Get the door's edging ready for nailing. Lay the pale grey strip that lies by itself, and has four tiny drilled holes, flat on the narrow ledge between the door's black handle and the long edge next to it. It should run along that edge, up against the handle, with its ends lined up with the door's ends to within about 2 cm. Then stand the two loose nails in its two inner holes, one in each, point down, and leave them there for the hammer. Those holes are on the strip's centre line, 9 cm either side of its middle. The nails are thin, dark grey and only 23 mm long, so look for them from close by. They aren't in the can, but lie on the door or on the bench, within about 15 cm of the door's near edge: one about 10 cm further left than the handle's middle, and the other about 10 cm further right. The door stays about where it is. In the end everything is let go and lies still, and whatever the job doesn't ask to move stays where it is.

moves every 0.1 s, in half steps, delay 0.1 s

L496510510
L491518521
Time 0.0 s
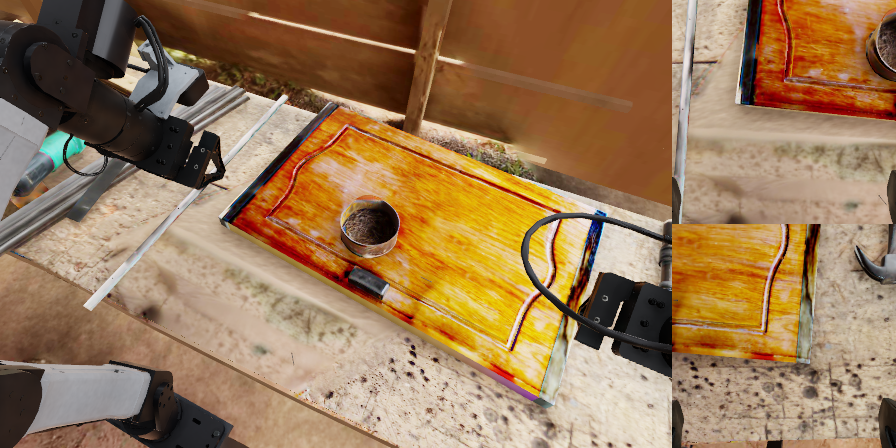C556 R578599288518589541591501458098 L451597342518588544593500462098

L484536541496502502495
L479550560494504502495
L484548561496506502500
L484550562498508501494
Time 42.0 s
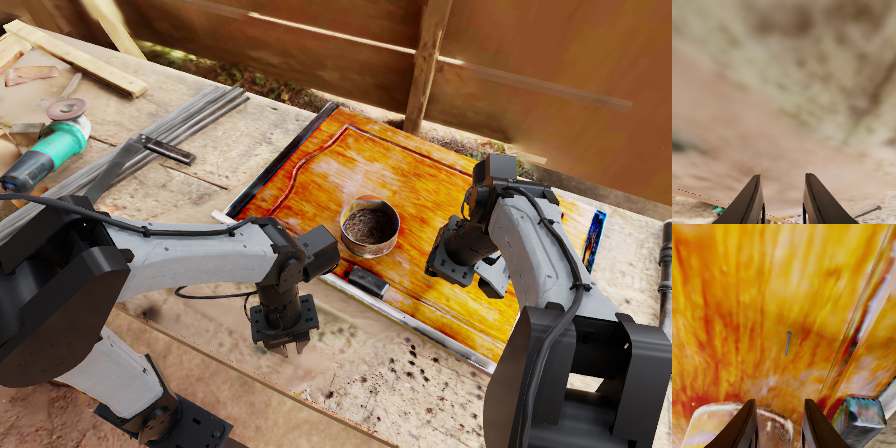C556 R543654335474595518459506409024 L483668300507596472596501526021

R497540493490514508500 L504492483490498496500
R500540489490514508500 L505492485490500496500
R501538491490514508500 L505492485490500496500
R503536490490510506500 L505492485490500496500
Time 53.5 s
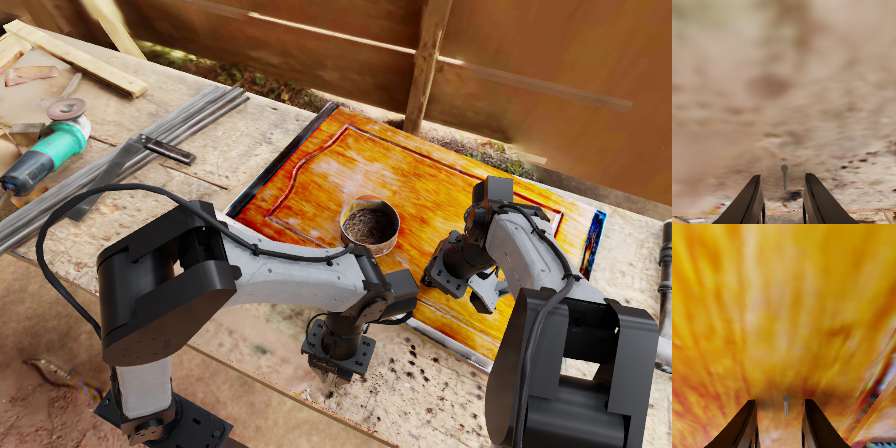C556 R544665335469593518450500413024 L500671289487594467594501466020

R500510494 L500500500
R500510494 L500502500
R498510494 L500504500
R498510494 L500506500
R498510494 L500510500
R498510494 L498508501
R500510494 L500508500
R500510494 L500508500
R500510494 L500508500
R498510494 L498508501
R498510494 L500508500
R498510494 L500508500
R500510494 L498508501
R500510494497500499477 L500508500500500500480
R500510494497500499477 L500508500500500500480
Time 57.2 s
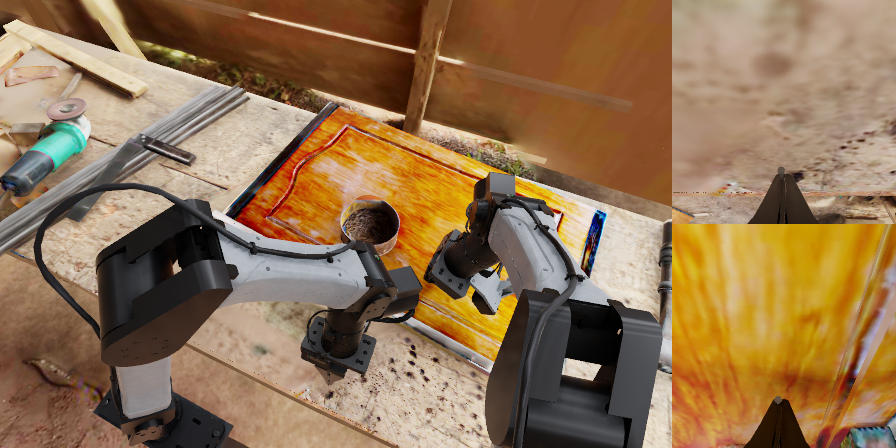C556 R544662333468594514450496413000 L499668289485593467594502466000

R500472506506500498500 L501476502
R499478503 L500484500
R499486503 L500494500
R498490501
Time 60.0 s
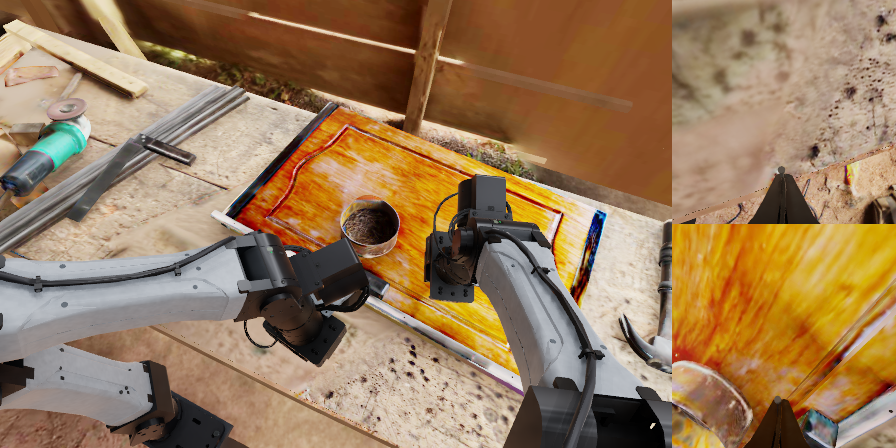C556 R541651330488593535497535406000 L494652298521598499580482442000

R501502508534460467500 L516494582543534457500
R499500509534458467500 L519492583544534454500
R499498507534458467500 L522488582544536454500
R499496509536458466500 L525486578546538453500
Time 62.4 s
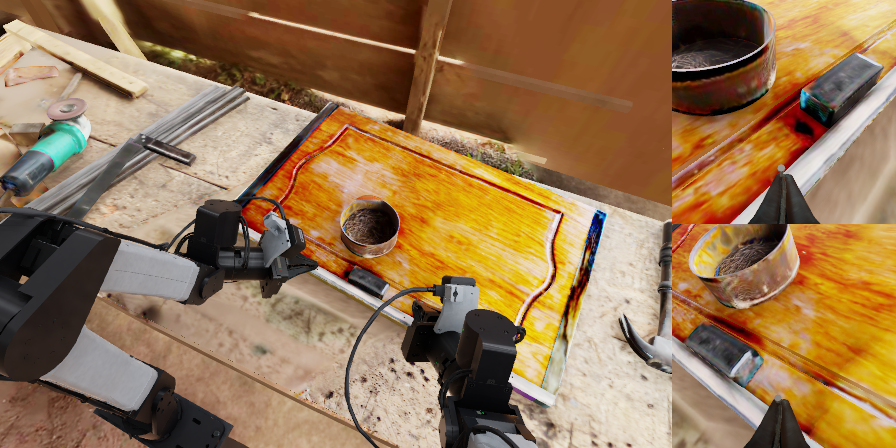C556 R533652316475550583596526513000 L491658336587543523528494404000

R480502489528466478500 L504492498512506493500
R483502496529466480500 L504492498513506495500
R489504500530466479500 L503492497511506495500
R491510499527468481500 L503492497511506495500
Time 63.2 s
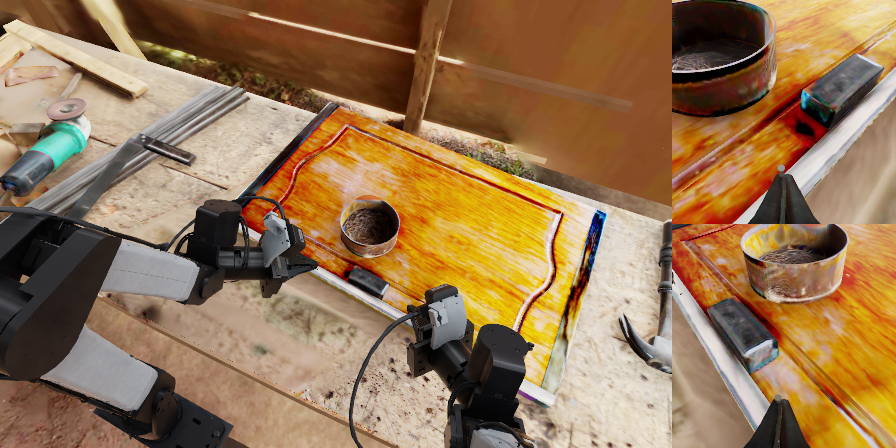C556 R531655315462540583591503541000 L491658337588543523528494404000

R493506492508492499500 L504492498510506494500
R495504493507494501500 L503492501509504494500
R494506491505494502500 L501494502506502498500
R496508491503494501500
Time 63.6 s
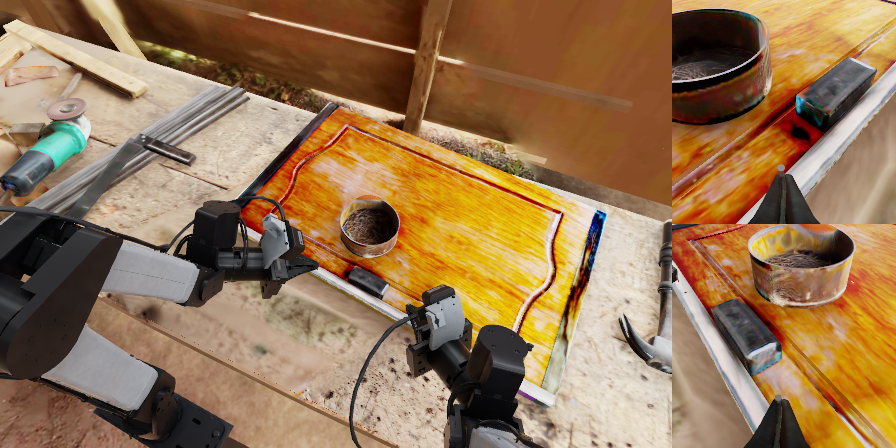C556 R530654316460538583590500543000 L491657336589540522526497403000

R496508491
R496508491
R496508491
R496508491
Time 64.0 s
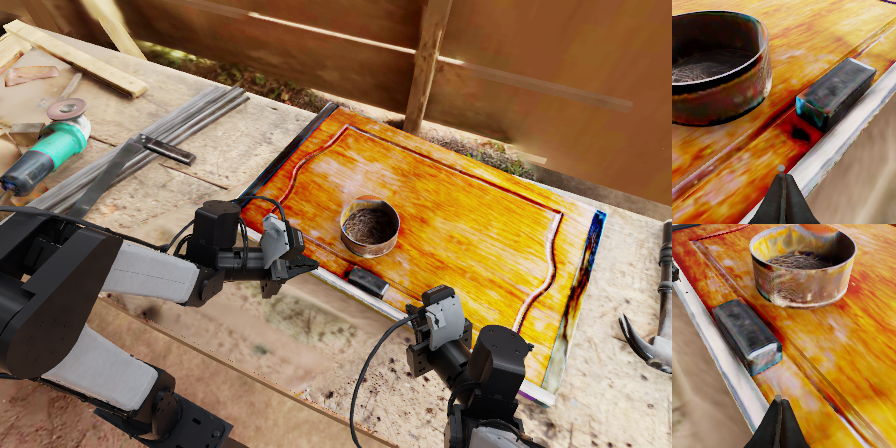C556 R530654316460538583590499544000 L491657336589540522525498403000

R496508491
R497508493
R497508493
R497506497
hold
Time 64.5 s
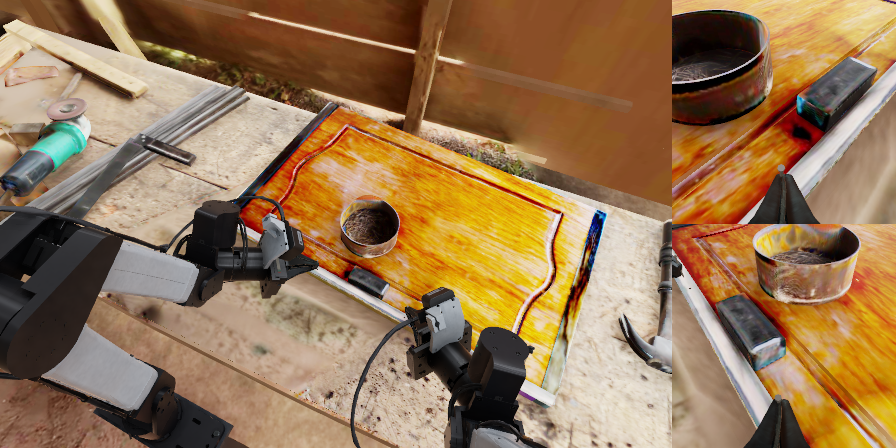C556 R530655315459538583589500545000 L491657336589540522526498403000

hold
hold
hold
hold
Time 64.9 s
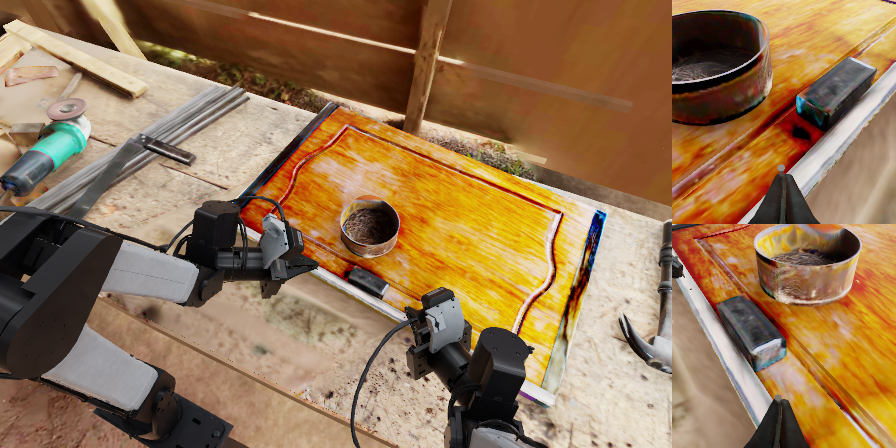C556 R530655315458538583589500545000 L491657336589540522525498403000

hold
hold
hold
hold
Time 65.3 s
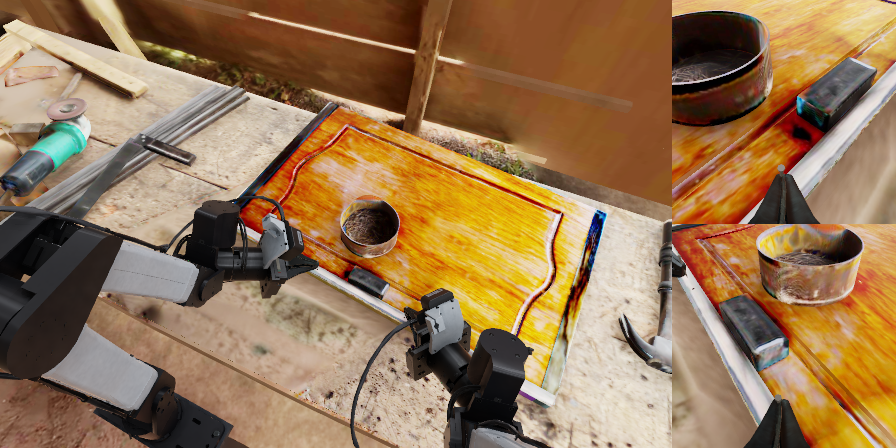C556 R530655315458537583589500545000 L491657336589540523525498403000

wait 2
R501504497 L501504502
R501508497 L499506503
R501512497 L499510503
R502512499 L497514503
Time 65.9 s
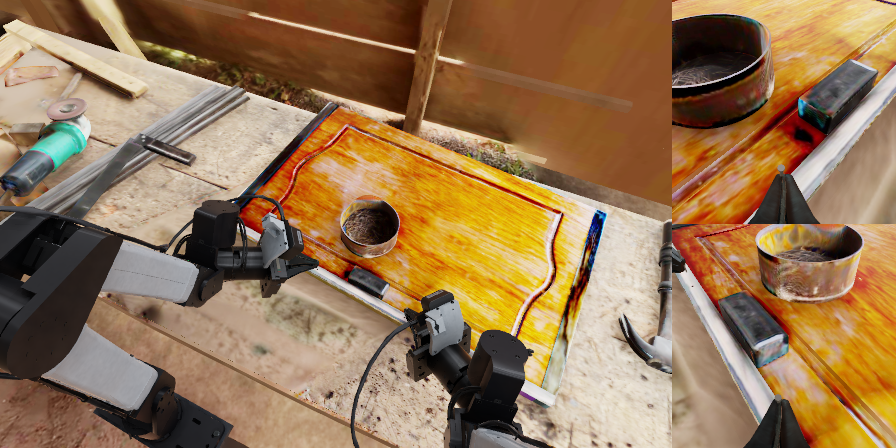C556 R530656314458538583589500545000 L491657337589539523526499403000

R502506499 L498518501
R501502502 L498520501
R499500503 L500518500
L500516500
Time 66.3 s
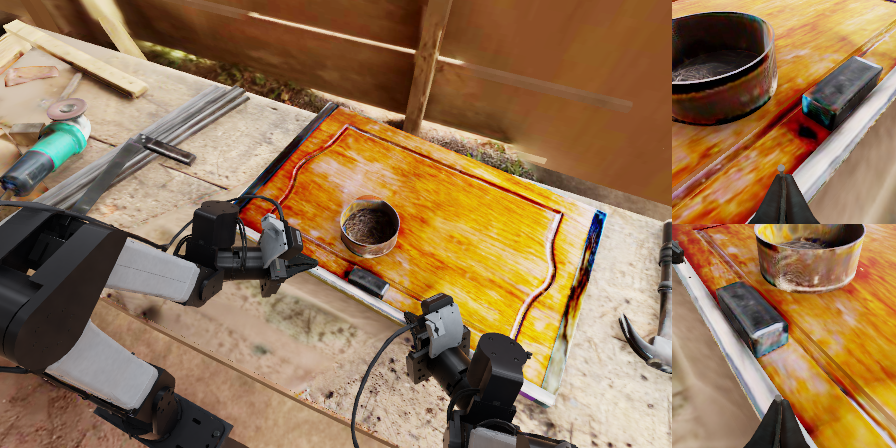C556 R530658314458538583589500545000 L491658337589539523526499403000

R498502501 L499514498
L499514498
L499516498
L499514498
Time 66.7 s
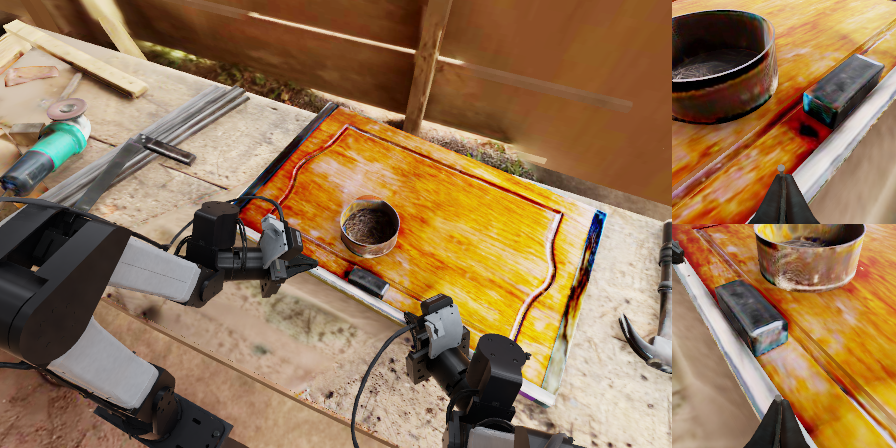C556 R530659314458538583589500545000 L491658337589539523526499403000

L499512498
L499512498
L499512498
L499512498
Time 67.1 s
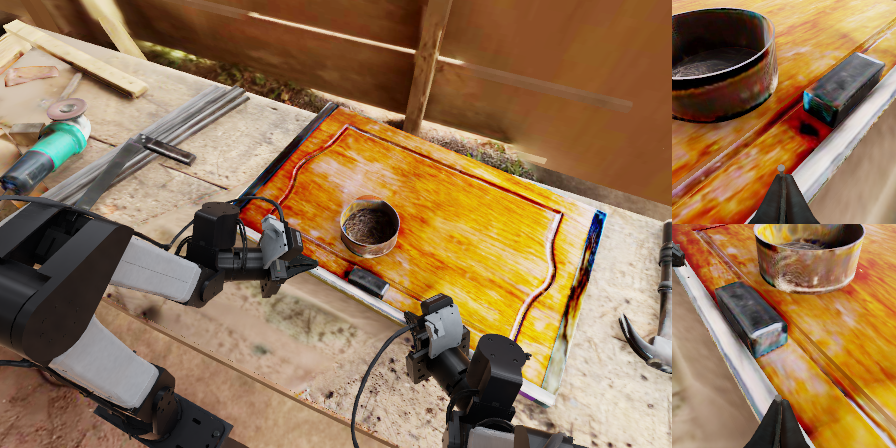C556 R530659314458537583589500545000 L491658337589539523526499403000

L498512496
L499512498
L499510498
L499508498
L499508498
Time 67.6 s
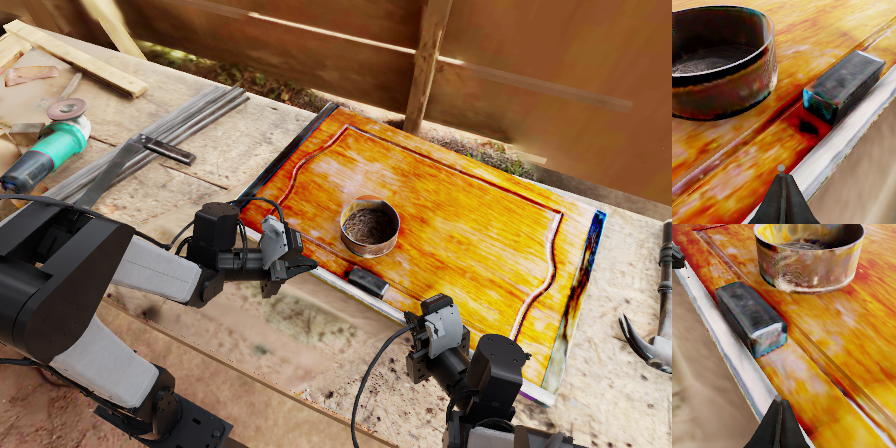C556 R530659314458537583589500545000 L491659337589539523526499403000

L499508498
L499508498
L499508498
L499508498
L499506498
L500504500
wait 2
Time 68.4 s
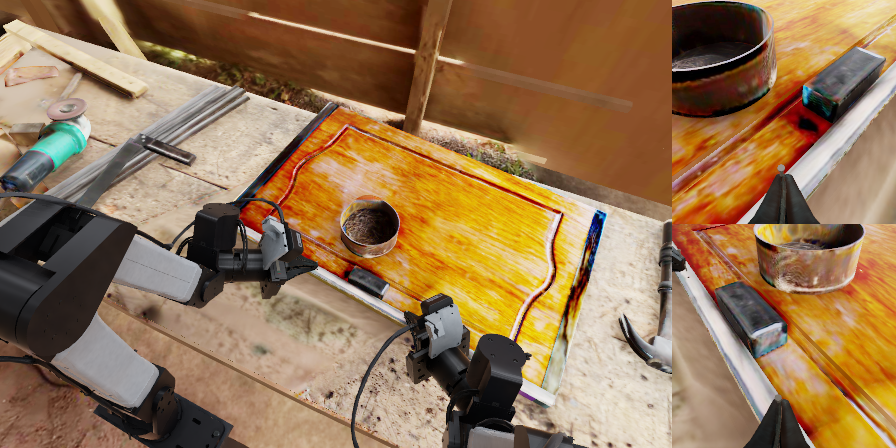C556 R530659314458537583589500545000 L491660337589540523526498403000

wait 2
R500502500 L500502500
R500504500 L502504499
R500506500
L500504500
R501502502
L502502499
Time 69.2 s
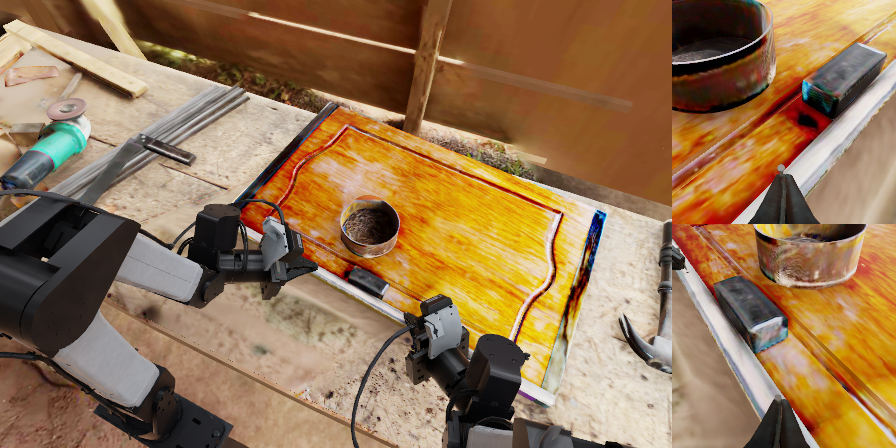C556 R530660314458538583589500545000 L491660337589540522526498403000

R501502502 L502502499
L502504499
R500502500 L502504499
L501504497
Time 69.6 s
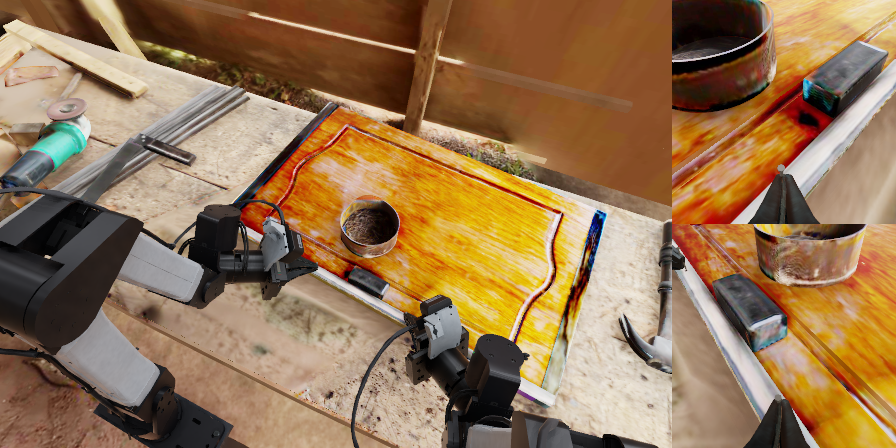C556 R530660314458538583589500545000 L491661337589540523526498403000

R500502500
L501502497
R503502501
R503502501 L502504499
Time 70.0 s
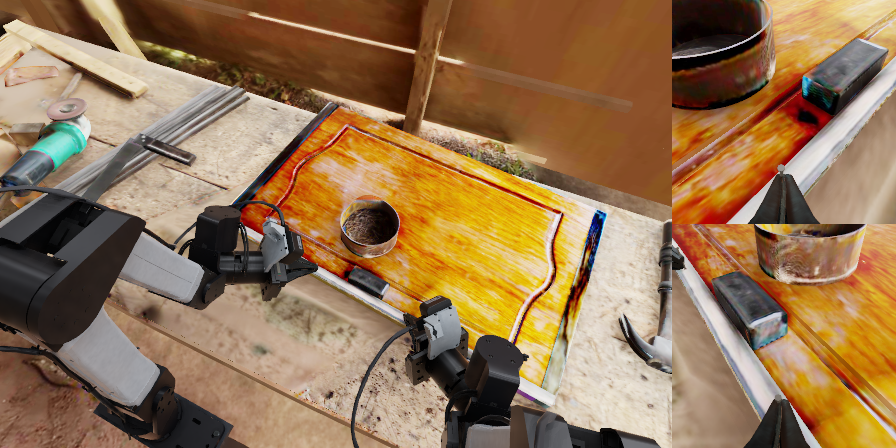C556 R530661314458538583589500545000 L491661337589540523526498403000

hold
R500502500
R500500500 L500500500
hold
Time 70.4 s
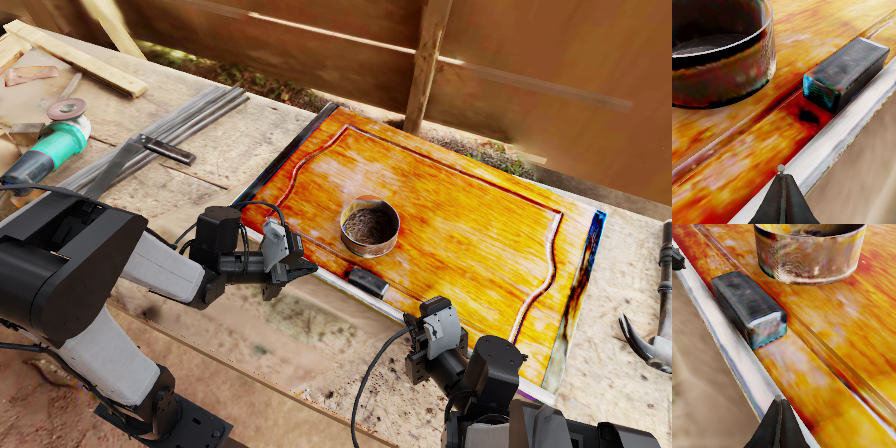C556 R530661314458537583589500545000 L491662337589540523525498403000

hold
hold
R500500500500500500514 L500500500500500500514
R500500500500500500509 L500500500500500500509
R500500500500500500506 L500500500500500500506
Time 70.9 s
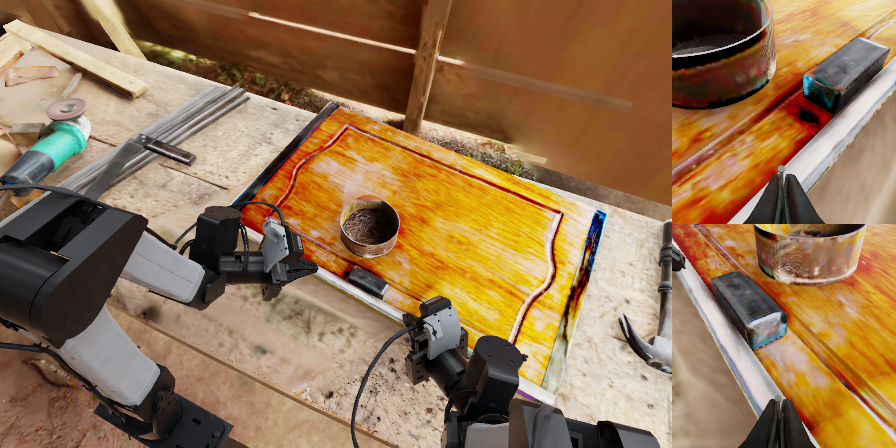C556 R530661314458537583589500545007 L491662337589540523525498403007

hold
hold
hold
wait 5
R500498500500500500513 L501498502502500499513
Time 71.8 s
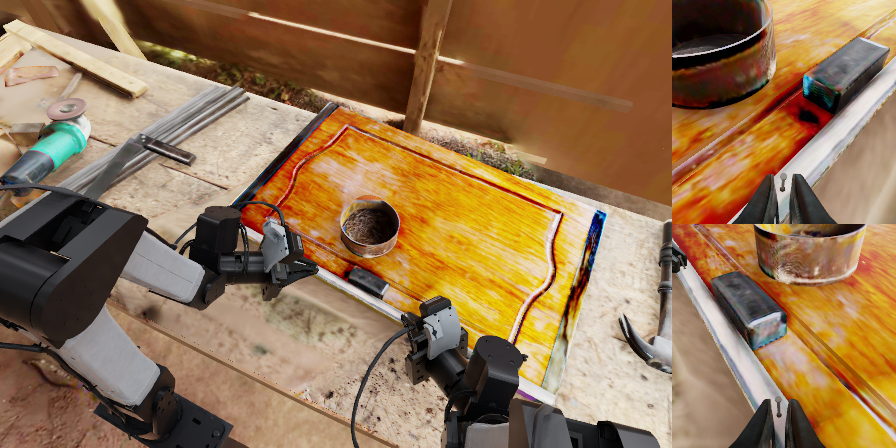C556 R530661314458537583589500545009 L491662337589540523525498403009

R501496502502500499513 L501496502502500499513
R502488504506500498507 L502490506506500498507
R500482506510500498500 L503486507509500496500
R502472499507500497500 L497476503508500499500
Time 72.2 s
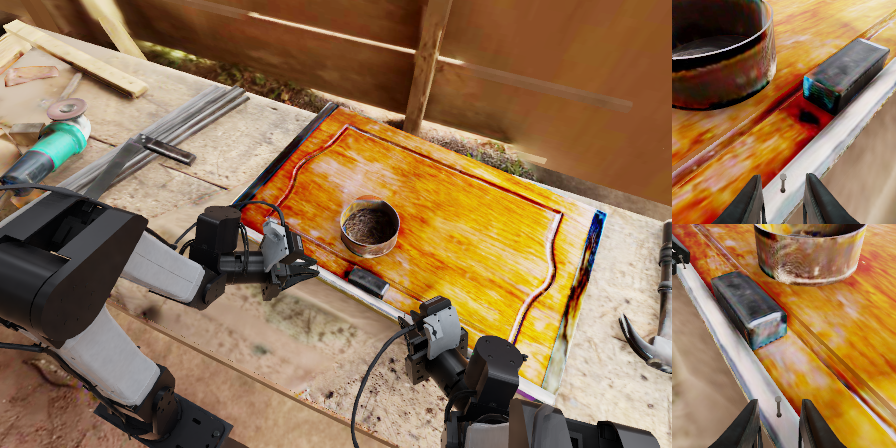C556 R530661314458537583589499545021 L491661337589539523525499403021

R505466491 L490470497
R509464479498500496500 L477464492502500504500
R515468468490500497500 L469464487496500506500
R510488472487500499500 L474482485493500505500
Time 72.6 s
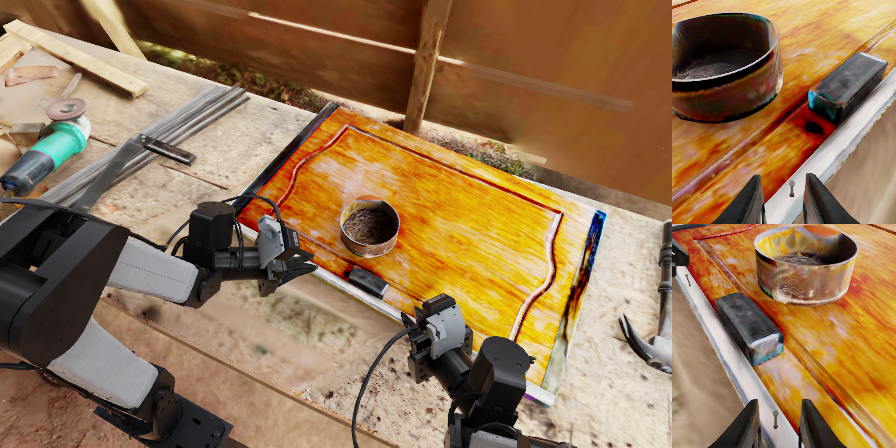C556 R531655314459534585589495545021 L489657338589538525526503404021

R508502467483500500500 L476490484490502506500
R504512468481498501500 L479492485490502506500
R509502468484500502500 L477486490491502506500
R505498476489498500500 L484482493
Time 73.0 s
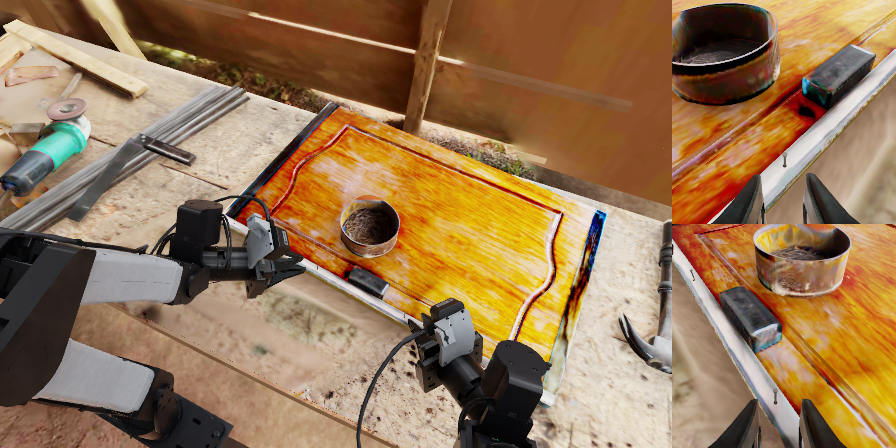C556 R533653310460539583590497544021 L484655336587542524527500404021

R503498481490498502500 L487484494
R504498483490498502500 L488486492496504502500
R507490484494498500500 L487482494499502503500
R507482486496498500500 L487478494499502503500
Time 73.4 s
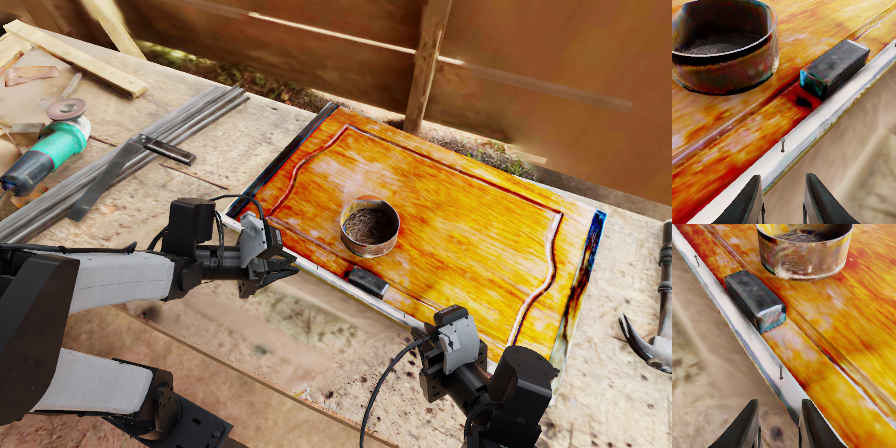C556 R534654306460543581590500544021 L482655335587544523527498404021

R506478489 L487478494
R504482494 L491482495
R501486497 L497484497
R501488502 L501486497
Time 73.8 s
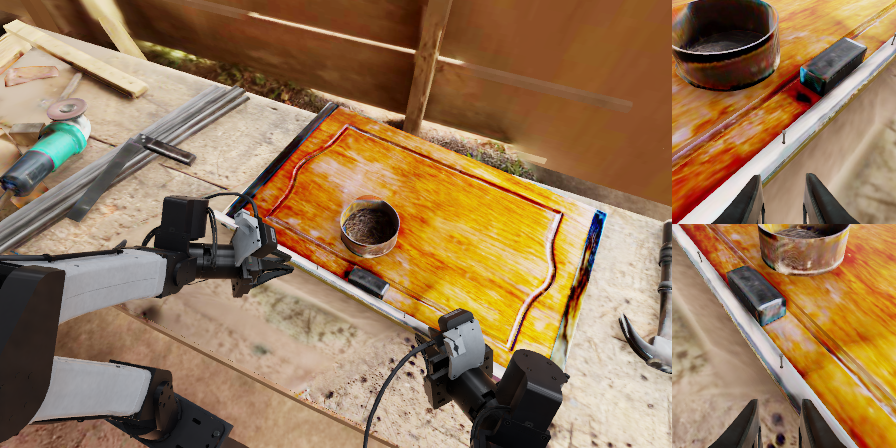C556 R535653304460545580590500544021 L480654334586545523527497404021

R502484504 L501484502
R502482506 L502482504
R503482507 L502482504
R503480507 L502482504
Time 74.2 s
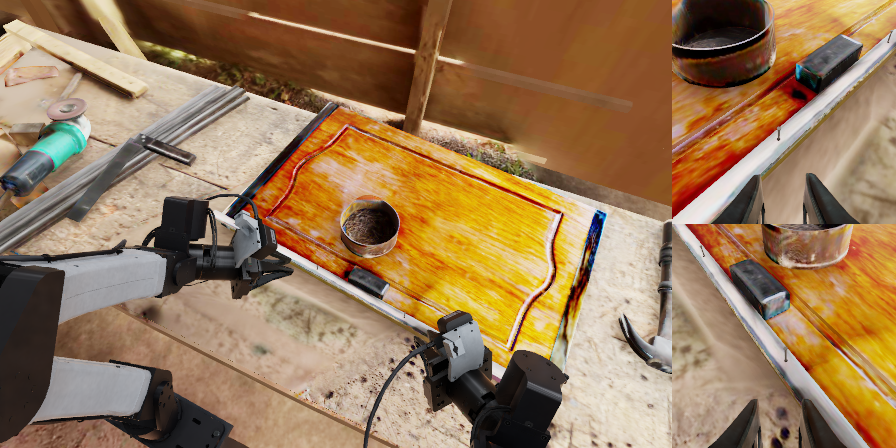C556 R535654303460546579589501545021 L480654334586546522527497404021

R503480507 L502482504
R503480507 L502482504
R503480507 L502482504
R503480507 L502482504
R503480507 L502484504
R503482507 L501492502
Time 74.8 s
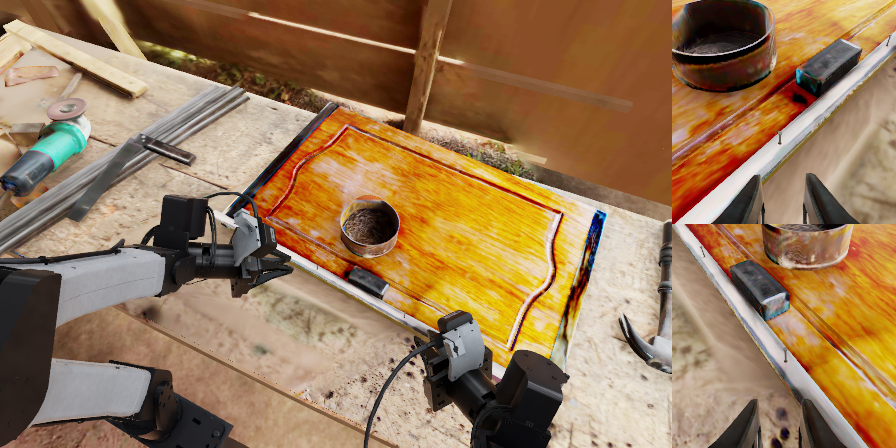C556 R535653303460546579589501545021 L480652334586545522526497404021

R502488504
R501496502
hold
hold
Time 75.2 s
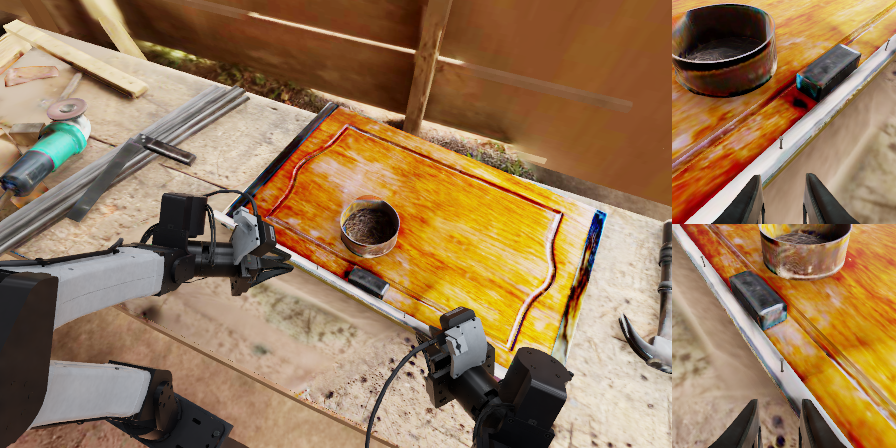C556 R535651304460544580589500545021 L480652334587545522526498403021

hold
hold
hold
hold
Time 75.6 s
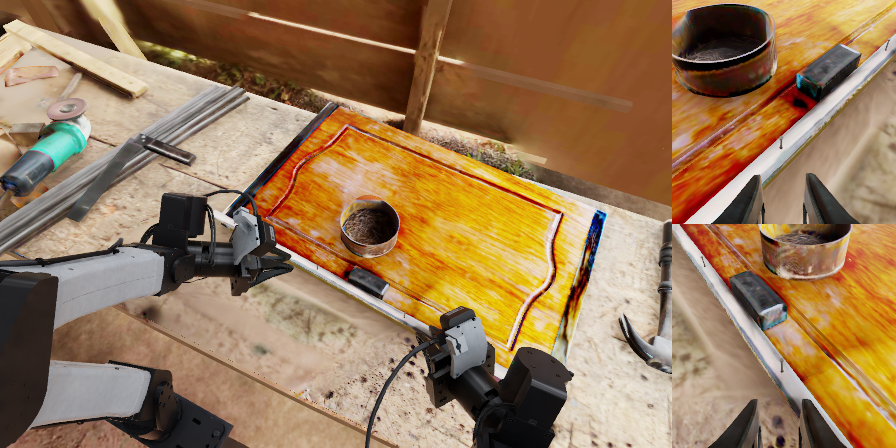C556 R535651304460544580589500545021 L480652334587545522526498403021

hold
hold
hold
hold
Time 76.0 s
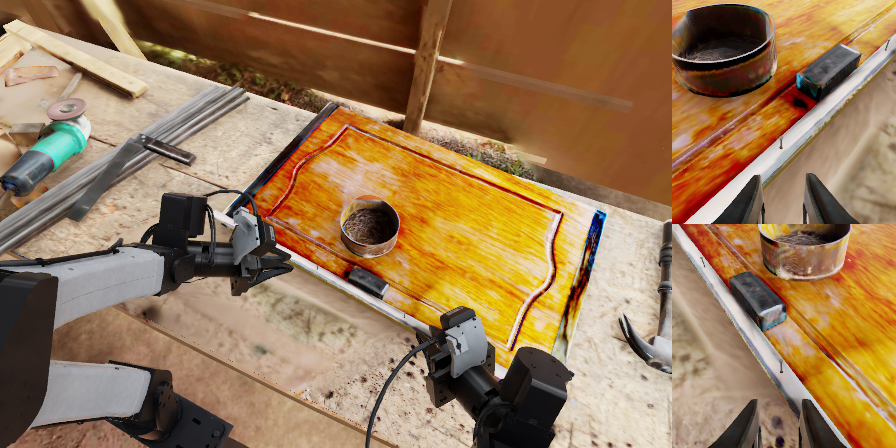C556 R535651304460544580589500545021 L480652334587545522526498403021

hold
hold
hold
hold
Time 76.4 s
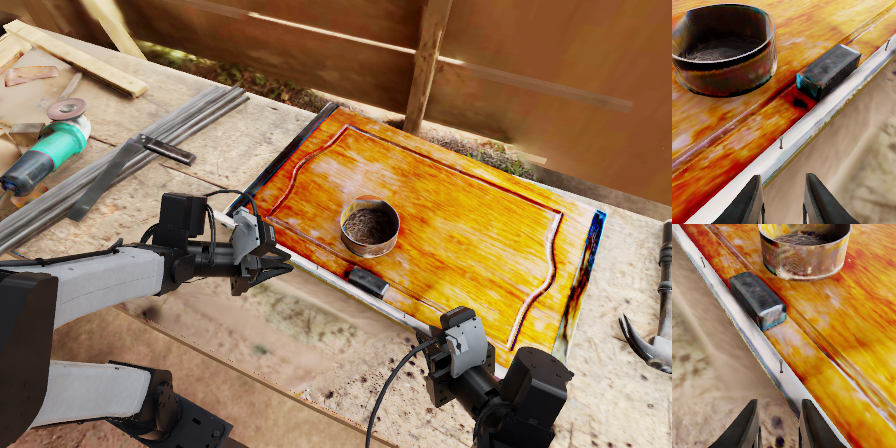C556 R535651304460544580589500545021 L480652334587545522526498403021

done
